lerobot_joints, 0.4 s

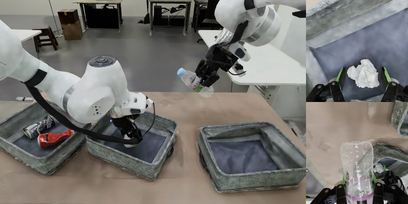R joints 27 1 -15 -116 31 117 85, 533 -189 186, -5 47 -88, -100 -10 0, 44. L joints -25 0 -15 -141 0 153 6, 399 62 27, 15 -14 -98, -70 -71 0, 72. Camera -84 -24 553, 81 0 -59, 1 -100 1
{"right_j1.pos": 26.9, "right_j2.pos": 0.6, "right_j3.pos": -15.0, "right_j4.pos": -115.7, "right_j5.pos": 31.4, "right_j6.pos": 116.6, "right_j7.pos": 84.8, "right_grip.pos": 51, "left_j1.pos": -25.0, "left_j2.pos": 0.2, "left_j3.pos": -15.2, "left_j4.pos": -140.6, "left_j5.pos": 0.3, "left_j6.pos": 152.9, "left_j7.pos": 6.5, "left_grip.pos": 83}

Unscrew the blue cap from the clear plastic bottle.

{"right_j1.pos": 26.9, "right_j2.pos": 0.7, "right_j3.pos": -15.1, "right_j4.pos": -115.7, "right_j5.pos": 31.5, "right_j6.pos": 116.6, "right_j7.pos": 84.8, "right_grip.pos": 5, "left_j1.pos": -25.1, "left_j2.pos": -2.3, "left_j3.pos": -15.1, "left_j4.pos": -138.7, "left_j5.pos": -1.6, "left_j6.pos": 148.7, "left_j7.pos": 8.1, "left_grip.pos": 82}
